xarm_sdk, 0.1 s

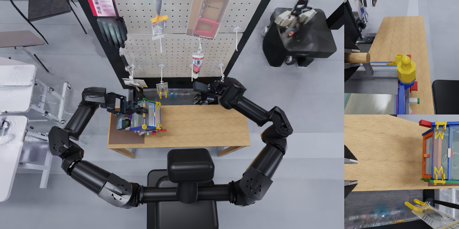R 496 -112 312, -1 50 -87, 100 3 0, 25. L 423 200 343, 0 -69 -73, -2 73 -69, 14. Camera 63 48 1354, 32 -1 -95, -3 -100 0
right.set_servo_cartesian([495.8, -112.2, 311.8, 180.0, -30.1, 91.7])
right.set_gripper_position(199)
left.set_servo_cartesian([422.7, 199.9, 343.4, -136.7, -0.7, -179.1])
left.set_gripper_position(112)

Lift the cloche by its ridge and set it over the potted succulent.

right.set_servo_cartesian([495.8, -112.3, 311.8, 180.0, -30.1, 91.7])
right.set_gripper_position(204)
left.set_servo_cartesian([423.0, 227.6, 354.6, -135.1, -0.2, -179.6])
left.set_gripper_position(0)
